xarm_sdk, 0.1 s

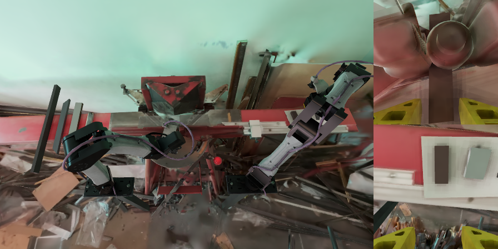R 290 -585 160, 16 3 -99, 12 -99 -1, 36. L 209 42 22, 60 -15 -79, -24 -97 -1, 29. Camera -183 -44 919, 47 1 -88, -2 -100 -2
right.set_servo_cartesian([289.7, -585.3, 159.6, -179.6, -9.4, 6.7])
right.set_gripper_position(323)
left.set_servo_cartesian([209.0, 42.4, 22.1, -179.6, -38.2, -14.4])
left.set_gripper_position(265)

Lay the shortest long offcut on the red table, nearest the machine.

right.set_servo_cartesian([289.7, -585.1, 159.6, -179.6, -9.4, 6.6])
right.set_gripper_position(330)
left.set_servo_cartesian([207.6, 41.2, 15.6, -179.2, -37.3, -15.1])
left.set_gripper_position(0)
